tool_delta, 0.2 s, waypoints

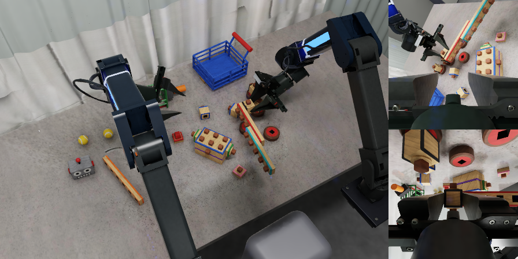R 176 944 781, -76 56 -32, 36 -5 -93, 31. L -44 801 673, 82 53 24, -25 69 -68, 45. Camera 1037, 0 81 59, 100 1 0

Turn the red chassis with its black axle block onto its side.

R518528491488500493470 L500500500500500500501
